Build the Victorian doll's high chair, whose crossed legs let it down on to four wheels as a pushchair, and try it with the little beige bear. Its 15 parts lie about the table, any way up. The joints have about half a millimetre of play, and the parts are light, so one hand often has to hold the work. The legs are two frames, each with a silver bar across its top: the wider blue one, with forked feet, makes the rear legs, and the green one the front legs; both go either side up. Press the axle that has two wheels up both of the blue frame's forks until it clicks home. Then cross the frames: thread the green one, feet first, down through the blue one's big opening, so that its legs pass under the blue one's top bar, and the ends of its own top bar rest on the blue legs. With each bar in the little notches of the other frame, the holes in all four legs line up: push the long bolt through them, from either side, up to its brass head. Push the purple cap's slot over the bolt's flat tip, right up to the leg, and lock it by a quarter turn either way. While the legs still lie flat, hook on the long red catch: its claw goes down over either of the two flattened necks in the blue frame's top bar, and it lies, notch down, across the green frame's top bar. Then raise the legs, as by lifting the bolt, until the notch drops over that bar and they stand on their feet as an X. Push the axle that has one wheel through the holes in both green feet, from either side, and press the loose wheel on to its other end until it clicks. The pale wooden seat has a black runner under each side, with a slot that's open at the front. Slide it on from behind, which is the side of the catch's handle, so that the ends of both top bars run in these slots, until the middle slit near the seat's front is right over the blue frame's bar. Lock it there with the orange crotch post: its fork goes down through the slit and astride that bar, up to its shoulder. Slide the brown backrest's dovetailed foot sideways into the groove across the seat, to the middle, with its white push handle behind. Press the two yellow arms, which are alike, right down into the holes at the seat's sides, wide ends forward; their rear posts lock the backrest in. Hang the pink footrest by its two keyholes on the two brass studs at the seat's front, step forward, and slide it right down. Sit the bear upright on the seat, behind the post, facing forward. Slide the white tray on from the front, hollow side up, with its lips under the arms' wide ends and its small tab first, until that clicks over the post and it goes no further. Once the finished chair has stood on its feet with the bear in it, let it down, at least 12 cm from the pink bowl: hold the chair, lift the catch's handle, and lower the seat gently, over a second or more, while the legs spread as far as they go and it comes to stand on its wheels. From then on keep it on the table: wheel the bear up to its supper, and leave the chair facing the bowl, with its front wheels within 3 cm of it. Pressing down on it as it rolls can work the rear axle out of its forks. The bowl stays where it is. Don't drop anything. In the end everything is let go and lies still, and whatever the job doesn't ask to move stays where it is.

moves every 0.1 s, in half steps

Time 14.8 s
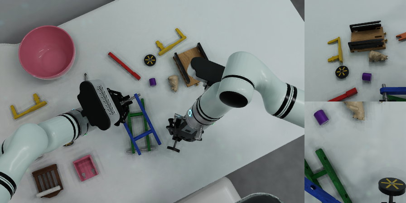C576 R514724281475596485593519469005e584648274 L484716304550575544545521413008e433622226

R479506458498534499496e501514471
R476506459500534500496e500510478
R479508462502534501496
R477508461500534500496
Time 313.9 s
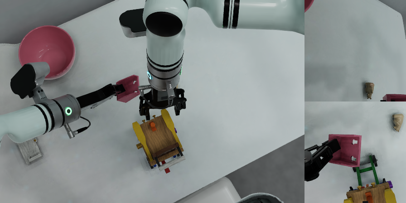C576 R504686289500597476599504515056e556596303 L482700306562565544564425520005e430613228

R487496509499532506500 L505510498
R486498513499536506500 L498504499
R487498512496536507500
R486498511496536507500
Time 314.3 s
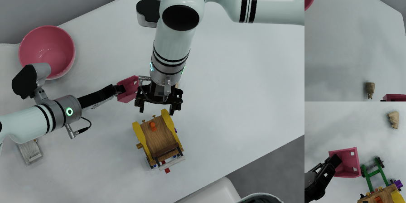C576 R501685291489597477599508488056e562596305 L482701306562565544564425520005e430614228

R487498512495536506500 Le499518488
R487498509495536506500 Le500518487
R488500510494536508500 L499504497
R487500509492534507500
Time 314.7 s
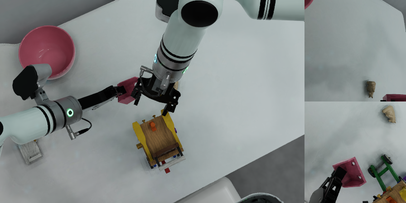C576 R498685292480595477593511466056e567597306 L482702306562565544564425520005e430616226

R489500512492536507500 L498498504
R486500511492536507500 L499498502
R488500510490534506500
R488500510488534505500
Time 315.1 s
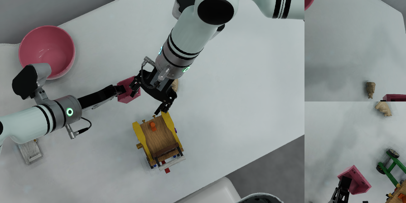C576 R495685295469592477579512440056e573598307 L482701306562565544564425520005e430616226

R488502510487536507500
R487502509487534507500e530522499
R488502510487534507500
R487502509485534508500
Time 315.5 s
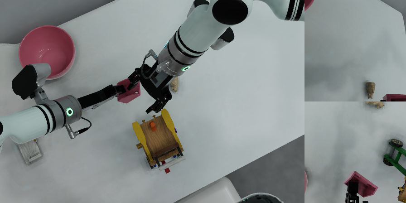C576 R493685297459588478560508421056e578602307 L482701306562565544564425520005e430617226

R487504507485532508500
R486504511485534508500
R487504509483532507500
R487504509483532507500
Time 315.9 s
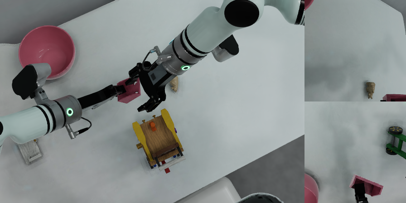C576 R490685299449583479539501408056e583605306 L482701306562565544564425520005e430617226

R484504510481532506500
R484506505481528506500
R485506508483526507500
R491506504487520504500
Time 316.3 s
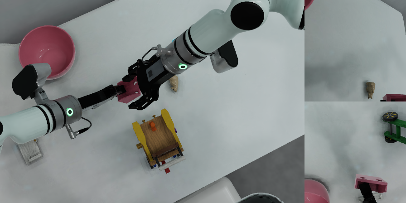C576 R487686300442579480521491403056e585609305 L482701306562565544564425520005e430617226

R491506504488518505500
R487506504488518505500
R487506504487518504500
R491504504489512504500
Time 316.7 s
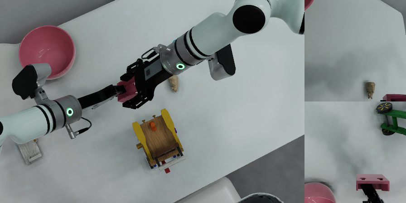C576 R484687301437575480510483402056e587611304 L482701306562565544564425520005e430617226

R496504503495506502500
hold
hold
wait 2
R512508517
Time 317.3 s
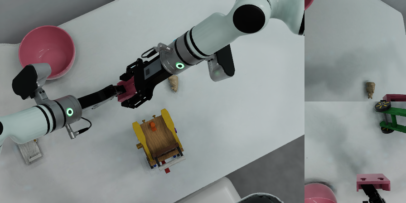C576 R484687302436574480509482402056e587613304 L482701306562565544564425520005e430617226

R523514534
R511526528
R491532509
R488520496
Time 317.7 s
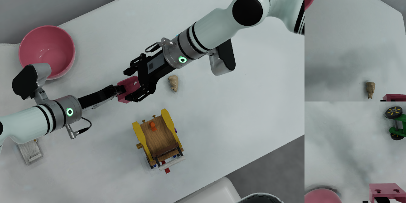C576 R486692306436574480508482402056e586616303 L482701306562565544564425520005e430617226

R488516496
R484516496
R485516495
R488512496
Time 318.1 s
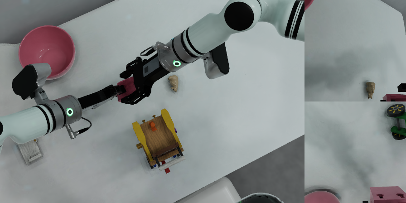C576 R483695305436574480508481402056e583618302 L482701306562565544564425520005e430617226

R490510497
R490510497
R490510497
R490510497
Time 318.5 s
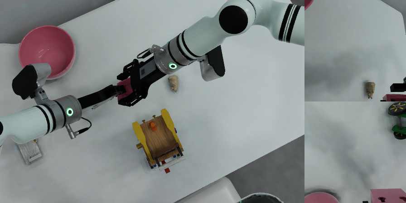C576 R481697304436574480508481402056e582619302 L482701306562565544564425520005e430617226

R490508497
R494504499
hold
R500500500500498500460
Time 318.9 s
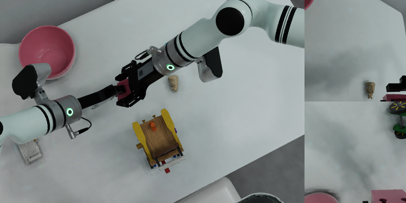C576 R480698304436574480508481402051e580620301 L482701306562565544564425520005e430617226

R500500500500498500460
R498500499500500500460
R498500499500500500460
R500500500500500500460
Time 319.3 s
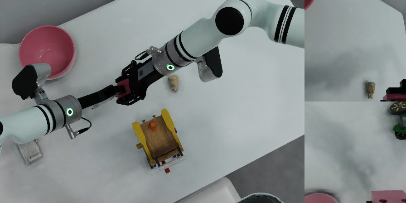C576 R480698304436575480509481402046e580620301 L482701306562565544564425520005e430617226

R500498500
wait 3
L500500500500500500514
L500500500500500500508
L500500500500500500506
hold
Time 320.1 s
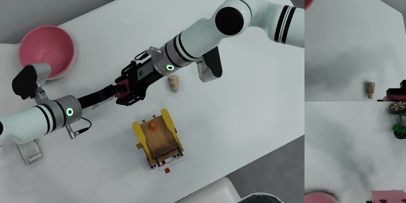C576 R480698304436574480509481402046e580620301 L482701306562565544564425520013e430617226

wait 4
L488490492
L479478485
L461464480499498502533
L458458476499498502533
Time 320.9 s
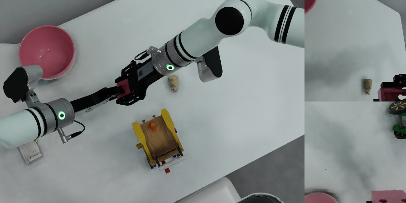C576 R480698304436574480509481402046e580620301 L478696303563565544563425520032e426612223

L464470482501500503522
L478472491500500500505
L493468496
L496466500
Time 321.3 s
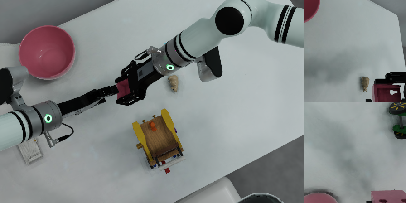C576 R480698304436574480509481402046e580620301 L475690301563565544563425520045e422607220

L497472501
L495478502
L495482502
L495484502
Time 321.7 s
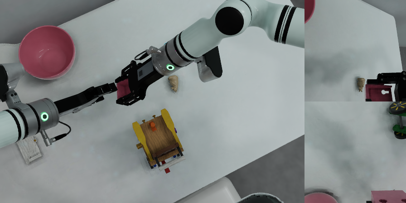C576 R480698304436574480509481402046e580620301 L474686301563565544563425520045e421604219

L497484501
L498484499
L497488501
L497494501
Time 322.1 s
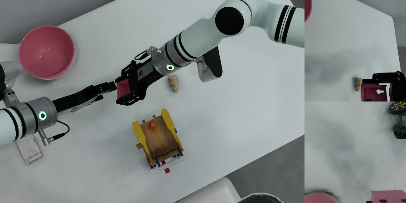C576 R480698304436574480509481402046e580620301 L475683301563564544563425520045e420602219

hold
hold
L496500500
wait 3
L501506494e499504497
L506524470497502492500e497522485
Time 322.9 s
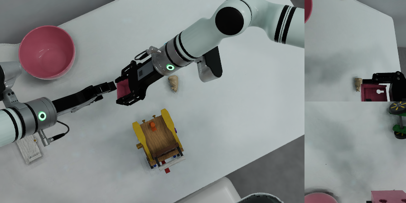C576 R480698304436574480509481402046e580620301 L474684300563564544563425519045e420603217

L517546437495502484500e493548465
L527560411493500474500e495570444
L539558397497498467500e500582426
L544550392502492461500e510588411
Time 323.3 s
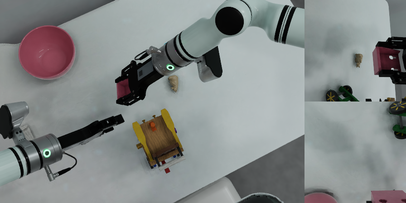C576 R480698304436574480509481402046e580620301 L480694282574552543549415519045e420616206

L546538396507484459500e519588400
L543522407509478460500e532582393
L535508422512474463500e542572396
L525498438515472470500e547558403
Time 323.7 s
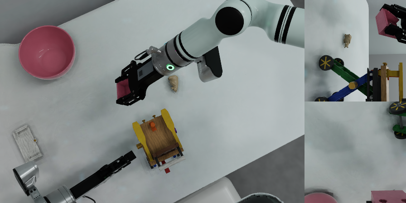C576 R480698304436574480509481402046e580620301 L487698267578531555527405516045e424630189

L515494454514472478500e547544416
L506492470510476485500e540530435
L502494483507484490500e527518460
L503496495503492495500e513508484
